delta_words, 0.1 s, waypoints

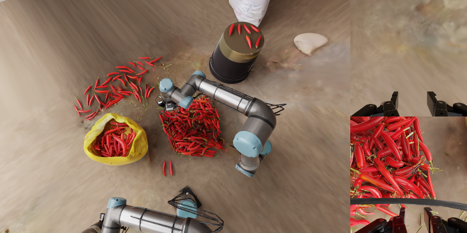R -44 1136 441, 0 100 0, -99 0 -15, 33. L -374 1111 -263, 0 100 0, -4 0 -100, 49. Camera 1328, 0 95 31, 100 0 0

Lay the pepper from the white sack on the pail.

R left 20 down 40 near 120 ccw 1 open 1 L left 1 near 1 tipaway 0 open 1
